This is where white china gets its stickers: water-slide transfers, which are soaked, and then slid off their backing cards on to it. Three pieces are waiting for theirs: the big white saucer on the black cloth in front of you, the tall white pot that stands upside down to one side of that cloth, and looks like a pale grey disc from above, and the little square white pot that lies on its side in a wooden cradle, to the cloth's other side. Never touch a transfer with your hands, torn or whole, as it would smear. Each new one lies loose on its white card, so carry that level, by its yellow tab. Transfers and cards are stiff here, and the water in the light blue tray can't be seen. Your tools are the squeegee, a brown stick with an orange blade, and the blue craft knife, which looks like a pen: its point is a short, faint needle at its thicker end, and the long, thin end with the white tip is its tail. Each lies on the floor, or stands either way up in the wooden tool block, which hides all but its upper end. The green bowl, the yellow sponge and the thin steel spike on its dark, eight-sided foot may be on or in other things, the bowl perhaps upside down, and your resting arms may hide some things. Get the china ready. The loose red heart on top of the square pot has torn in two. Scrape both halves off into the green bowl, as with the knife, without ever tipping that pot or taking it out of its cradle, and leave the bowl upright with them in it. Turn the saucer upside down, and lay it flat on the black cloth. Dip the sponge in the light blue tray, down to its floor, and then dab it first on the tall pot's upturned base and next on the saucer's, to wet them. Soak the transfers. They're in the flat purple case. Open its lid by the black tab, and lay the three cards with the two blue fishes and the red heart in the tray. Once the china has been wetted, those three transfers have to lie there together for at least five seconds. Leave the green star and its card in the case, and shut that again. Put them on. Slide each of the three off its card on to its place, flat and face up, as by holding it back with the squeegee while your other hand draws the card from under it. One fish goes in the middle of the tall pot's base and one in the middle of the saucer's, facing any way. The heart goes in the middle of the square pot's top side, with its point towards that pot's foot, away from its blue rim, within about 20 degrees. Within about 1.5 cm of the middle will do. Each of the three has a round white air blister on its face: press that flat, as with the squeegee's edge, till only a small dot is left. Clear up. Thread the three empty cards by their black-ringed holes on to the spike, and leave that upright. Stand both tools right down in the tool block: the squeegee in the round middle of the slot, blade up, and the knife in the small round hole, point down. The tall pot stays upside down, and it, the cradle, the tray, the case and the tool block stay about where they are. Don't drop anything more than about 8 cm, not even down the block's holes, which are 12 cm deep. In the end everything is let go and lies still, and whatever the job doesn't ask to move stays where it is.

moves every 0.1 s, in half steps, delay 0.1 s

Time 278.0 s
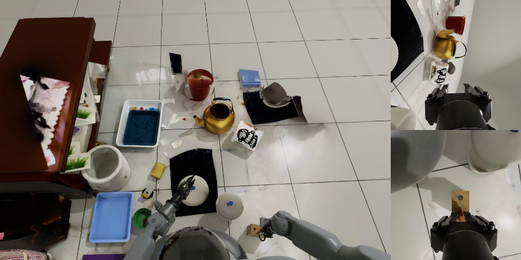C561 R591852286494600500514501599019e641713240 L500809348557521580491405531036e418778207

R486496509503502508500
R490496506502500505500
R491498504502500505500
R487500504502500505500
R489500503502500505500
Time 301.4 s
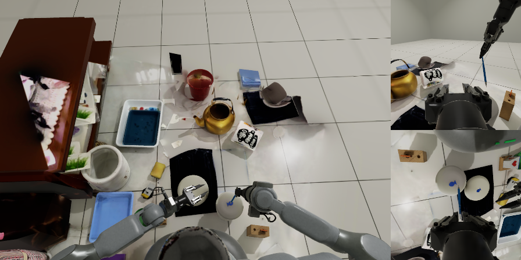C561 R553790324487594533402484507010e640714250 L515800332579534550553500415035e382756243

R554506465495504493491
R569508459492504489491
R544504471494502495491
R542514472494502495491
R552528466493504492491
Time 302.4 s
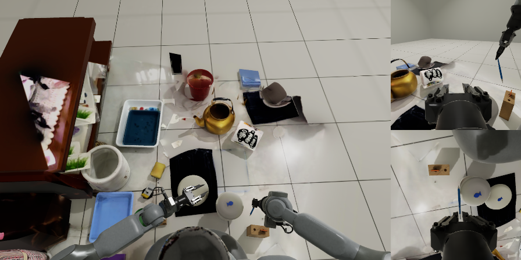C561 R576801311498597526401495512010e642697237 L515800331579534550553500415035e382756243

R527538478495504497491
R524540481495502497491
R524548483
R524552481495502497491
R518542482495504497491
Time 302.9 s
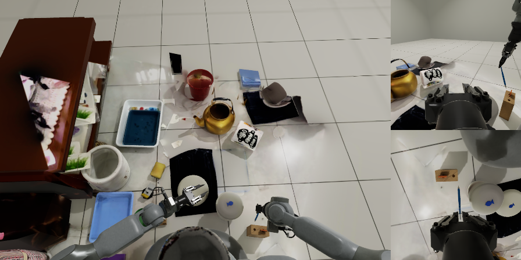C561 R582812307502597522401498513010e642696237 L515800331579534550553500415035e382756243

R510528489
R506524492
R505524496
R503522495
R501518494
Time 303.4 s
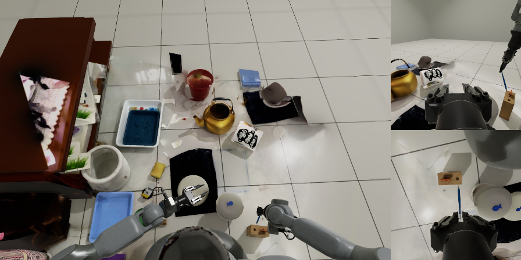C561 R584818305502598521401499514010e642698238 L515800331579534550553500415035e382756243

R501516494
R501518494
R502518496
R500514496
R499506497
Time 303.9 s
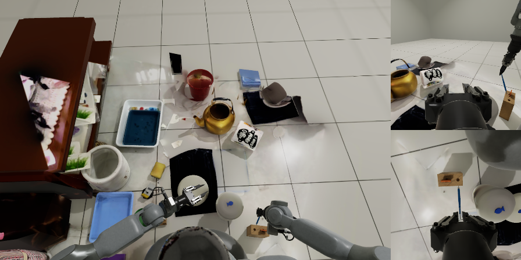C561 R585821305502598521401499515010e642700239 L515800331579534550553500415035e382756243

R499502497
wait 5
R499506493
R498508490500498500491
R498508490
R497506489
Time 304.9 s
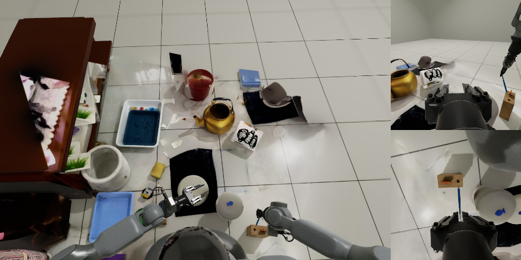C561 R585823304502598521401499514010e642700239 L515800331579534550553500415035e382756243

R498508487
R497506489500498500491
R498508490
R496510491500498500491
R496508491
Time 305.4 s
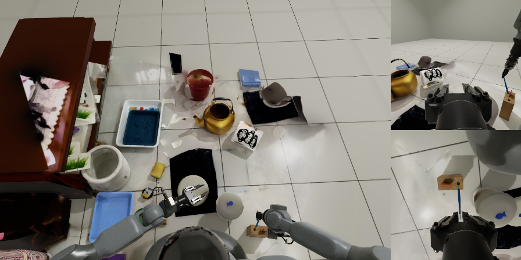C561 R584825301502598521401499513010e642700239 L515800331579534550553500415035e382756243

R496508495
R498510499
R498510499
R500508500
R498508499
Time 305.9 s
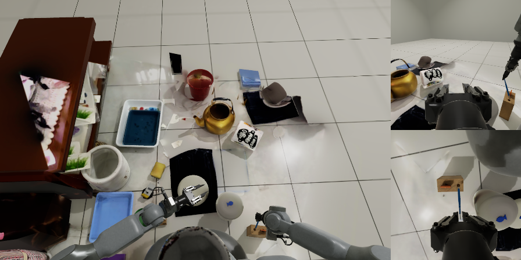C561 R584827301502598521401499512010e642701240 L515800331579534550553500415035e382756243

R500508500
R498506499
R499506502
R497506501
R500508500
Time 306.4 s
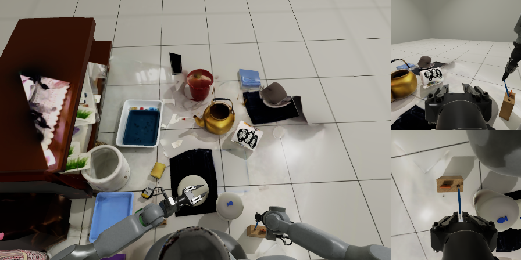C561 R584829301502598521401499512010e642702240 L515800331579534550553500415035e382756243

R500508500
R500508500
R498506499
R500500500
R500500500
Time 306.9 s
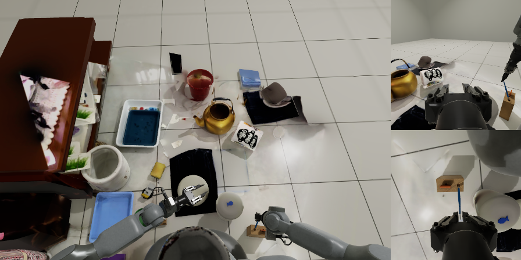C561 R584829301502598522401499512009e642702240 L515800331579534550553500415035e382756243

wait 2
R498498495507500499491
R498496490513500498491
R498496483513498498491
R498496483512498499491
R499496484510500498491
R499496484510500498491
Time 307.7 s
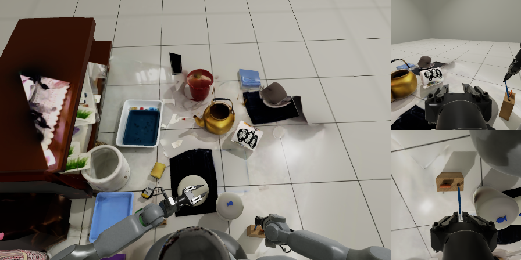C561 R584828299503594533401499512009e642700239 L515800331579534550553500415035e382756243

R498496483512500499491
R498498483510500498491
R498500483510500498491
R498500483512500499491
R498500483509500500491
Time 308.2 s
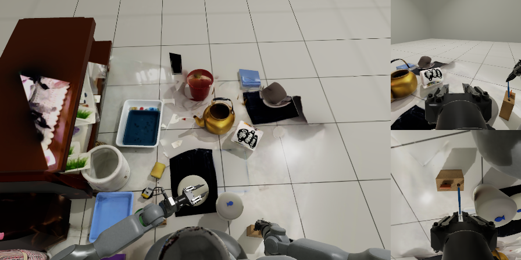C561 R583828296504590543401499512009e642698239 L515800331579534550553500415035e382756243

R498498483510500498491
R498500483510500498491
R498502483509500500491
R498502483510500498491
R499504481510500498491
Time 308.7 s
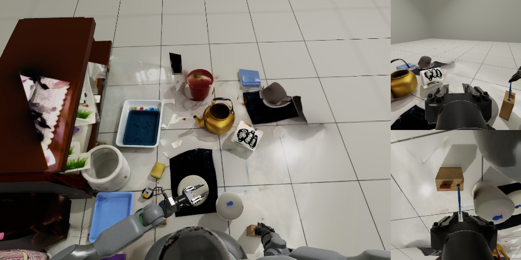C561 R583827293505585552401499511009e642699240 L515800331579534550553500415035e382756243

R498506483509502500491
R499510484507502499491
R497512485505500498491
R497510489
R497512492
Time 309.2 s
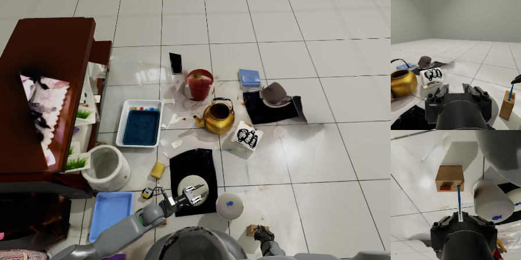C561 R583829290506581558401499512009e642704240 L515800331579534550553500415035e382756243

R500514496
R500516496
R498510495
R498504495
R500502496
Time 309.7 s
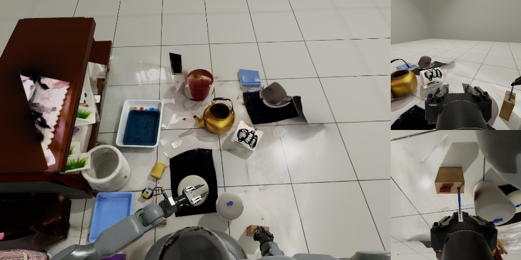C561 R583831290506581558401499512009e642706240 L515800331579534550553500415035e382756243

R500502496
R500502496
R500500496
R500500496
hold
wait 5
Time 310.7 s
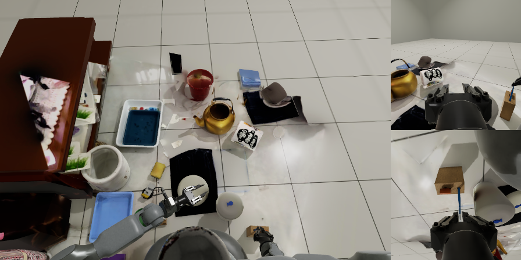C561 R583831290506582557401499512009e642708241 L515800331579534550553500415035e382756243

hold
R500524500
R500548500
R500562500
R502560501
R502546501
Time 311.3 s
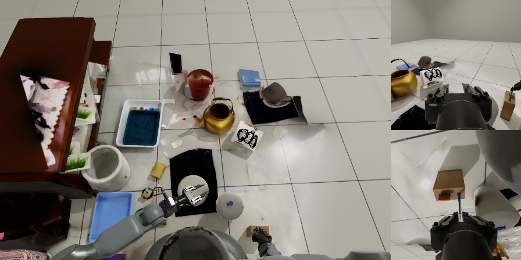C561 R583841289506582557401499512010e641714241 L515800331579534550553500415035e382756243

R501536503
R501532503
R501528503
R501524503
R501520503
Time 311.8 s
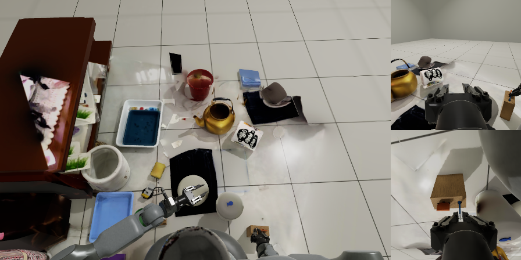C561 R582849289506582557401499512009e640721241 L515800331579534550553500415035e382756243

R502512501e498512487
R502510501e498510486
R502514505
R501516507
R501512507
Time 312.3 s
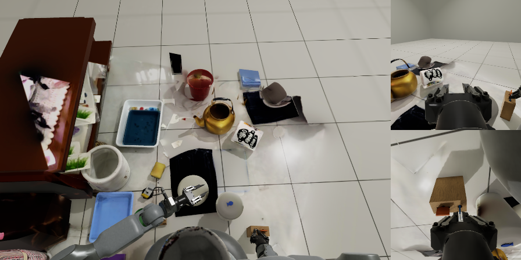C561 R583852289506582557401499512009e639723240 L515800331579534550553500415035e382756243

R501506507502500501514
R501502507502500501511
R501498507503500499508
R496498507
R495498506
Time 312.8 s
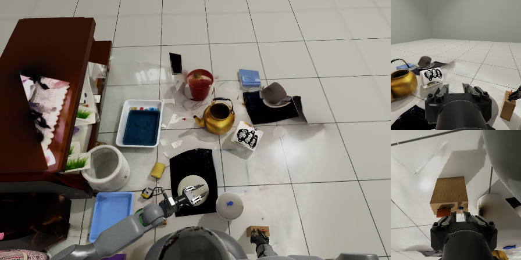C561 R583853289507582557401500512019e639724240 L515800331579534550553500415035e382756243

R495498506
R497498505
R497498505
R496498507
R496498507
R496498507
R496498507
R496498507
R497498505
R496500503
R498500504
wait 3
R498478487
R497456471
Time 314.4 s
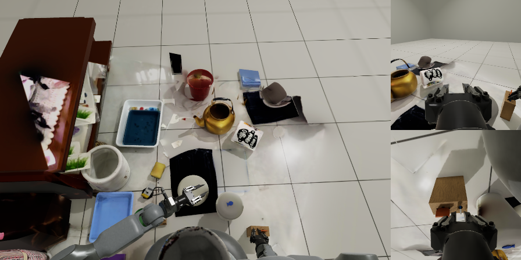C561 R583851290506581558401499512019e639722240 L515800331579534550553500415035e382756243

R495430461497500501540
R496414464497500501540
R499416481500500500529
R502430488498500499510
R501460494
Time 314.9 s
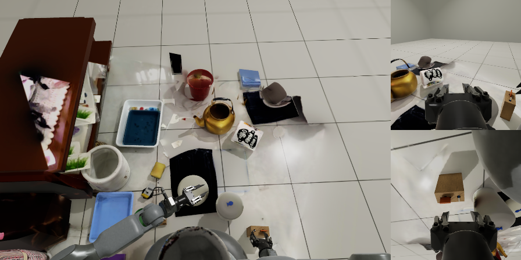C561 R582833284506581558401499512059e642710240 L515800331579534550553500415035e382756243

R500486496
R500500496
R502500496
R502500496
hold
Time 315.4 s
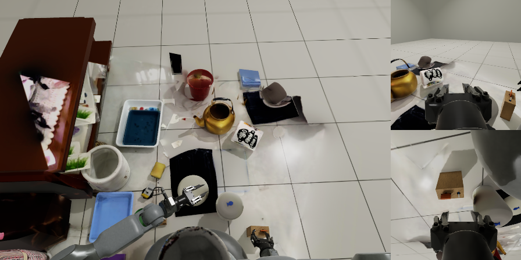C561 R582831284506581558401499512059e642706240 L515800331579534550553500415035e382756243

hold
hold
hold
hold
hold
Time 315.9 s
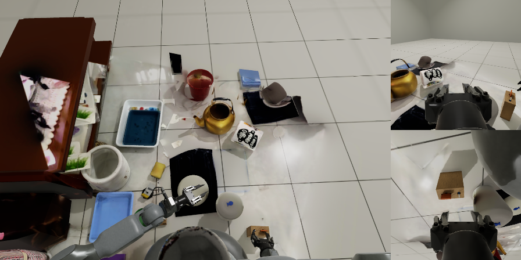C561 R582831283506581558401500512059e642706240 L515800331579534550553500415035e382756243

hold
hold
hold
hold
hold
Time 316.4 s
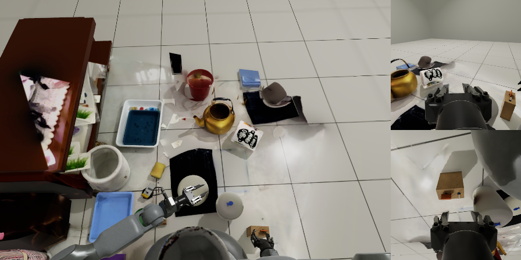C561 R582831283506582558401500512059e642706240 L515800331579534550553500415035e382756243

done
